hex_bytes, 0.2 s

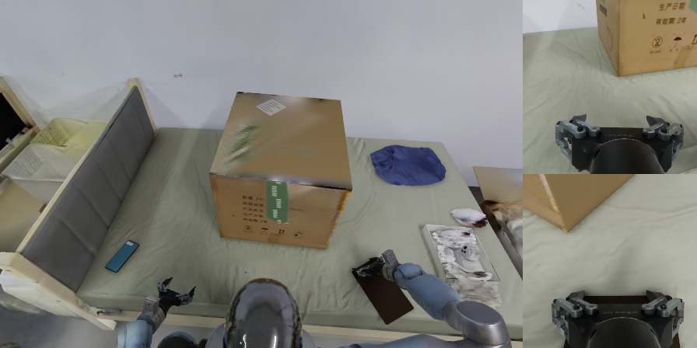R 500 1240 554, -27 81 52, 89 -1 47, 103. L -295 1126 420, 26 56 79, 94 4 -33, 103. Camera 1241, 1 74 67, 100 -2 0

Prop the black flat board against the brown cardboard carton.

73E7AA77983B8047AE000800800800800800800000
